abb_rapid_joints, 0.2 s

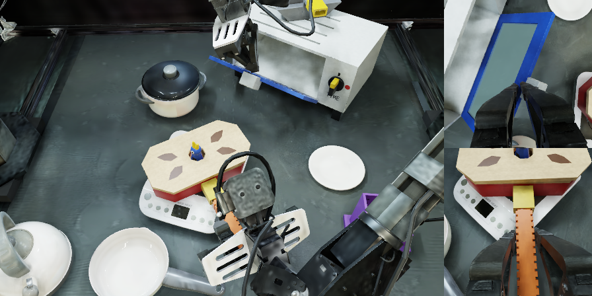R joints 38 42 -9 -58 82 125, -148 6 51, 76 39 -52, 46 -89 0, 21. L joints 18 20 -2 -16 47 35, 124 -44 122, -8 -46 -89, -99 17 0, 1. Camera -425 2 559, 63 2 -77, 1 -100 -2
T_ROB_R: MoveAbsJ [38.0,42.1,-9.2,-57.8,81.8,124.6], vmax, fine, tool0;
T_ROB_R: g_MoveTo 20.8;
T_ROB_L: MoveAbsJ [18.2,19.9,-1.7,-16.1,46.8,35.4], vmax, fine, tool0;
T_ROB_L: g_MoveTo 1.3;

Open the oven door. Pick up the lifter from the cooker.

T_ROB_R: g_MoveTo 0.0;
T_ROB_L: MoveAbsJ [15.6,20.9,2.2,-13.2,44.8,31.8], vmax, fine, tool0;
T_ROB_L: g_MoveTo 1.8;
